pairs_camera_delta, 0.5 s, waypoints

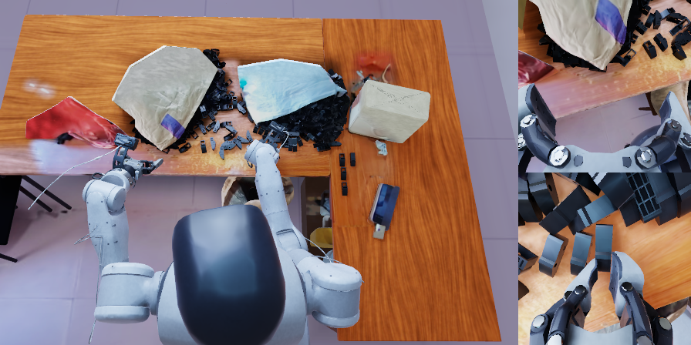R 46 -81 1399, 16 -12 98, 86 51 -8, 13. L -397 -63 1209, 23 -54 81, 96 25 -11, 126. Camera 1323, 1 -30 -95

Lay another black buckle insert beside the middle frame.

R: position x=-3 y=-1 z=-27 rotation rx=-0.1 ry=+0.0 rz=+0.0 grip=-13
